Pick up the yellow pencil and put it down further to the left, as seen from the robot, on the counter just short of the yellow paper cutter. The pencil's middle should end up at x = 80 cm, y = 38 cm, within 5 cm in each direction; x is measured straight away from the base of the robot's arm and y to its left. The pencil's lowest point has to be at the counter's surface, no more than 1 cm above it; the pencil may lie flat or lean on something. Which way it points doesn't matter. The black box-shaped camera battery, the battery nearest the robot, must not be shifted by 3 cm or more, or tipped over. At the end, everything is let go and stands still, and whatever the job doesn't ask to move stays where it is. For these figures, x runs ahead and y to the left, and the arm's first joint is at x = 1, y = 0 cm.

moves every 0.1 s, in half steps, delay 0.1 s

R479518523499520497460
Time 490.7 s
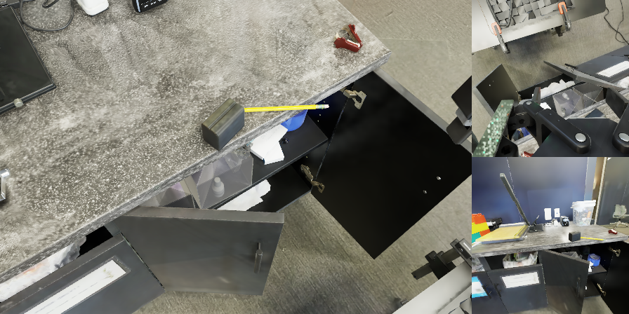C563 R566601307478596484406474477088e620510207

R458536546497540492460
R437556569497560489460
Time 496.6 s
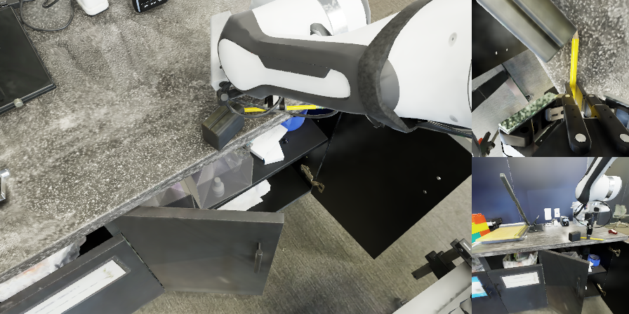C563 R516668361500600497496503600007e572557268

R501504498500500500493
R501502498500500500493
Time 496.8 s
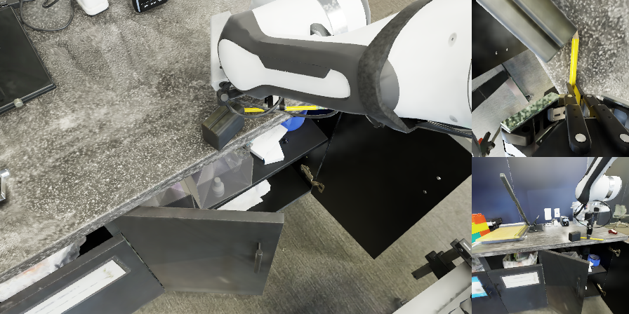C563 R516668361500600497496503600007e572556268

R501484498500500500493
R501466498
R501428498
R501390498
R502372496
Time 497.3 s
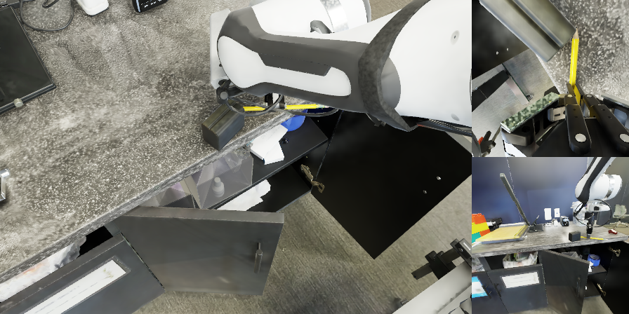C563 R516664362501600497496503600007e572555267

R504370497
R505398494
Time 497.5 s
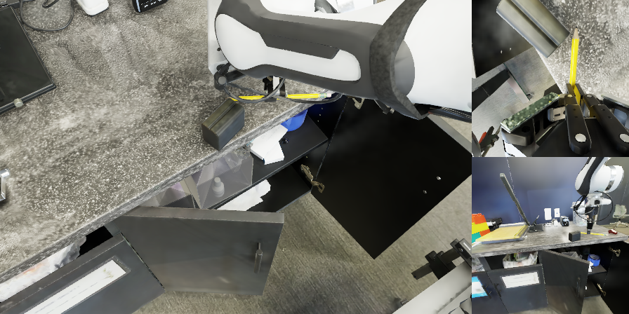C563 R515654362500600497496503600007e573552265

R507428495
R506460497
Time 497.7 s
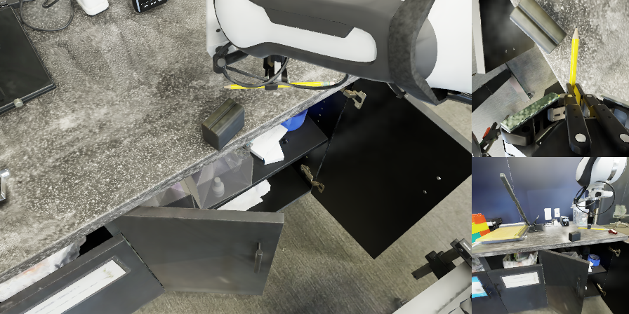C563 R515647361499600497496503600007e574549264

R508480497
R507488499
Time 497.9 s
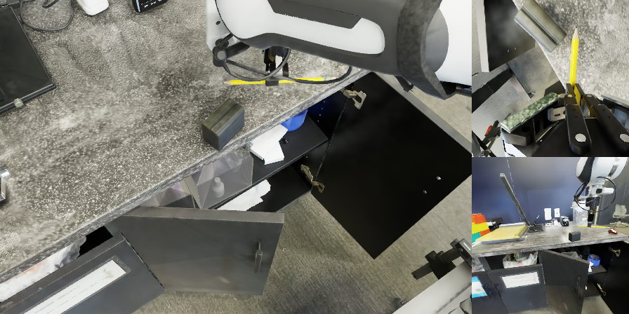C563 R515647361500600496496504600007e575548264

R507488499
R507488499
R507488499
R507488499
R505490498
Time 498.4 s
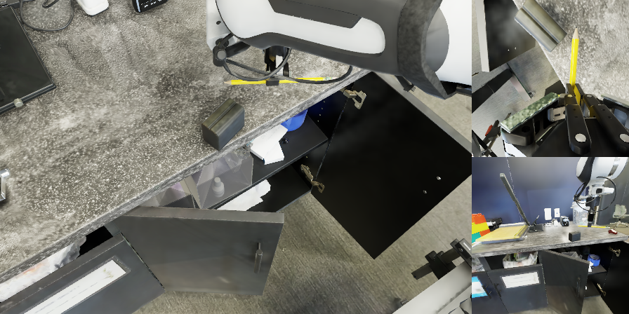C563 R515646361500600496496504600007e575548264

R505492498
R505494498
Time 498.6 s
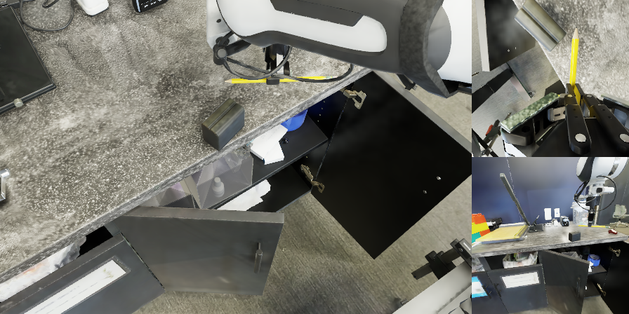C563 R515646361500600497496503600007e575548264

R505498498
R504502497
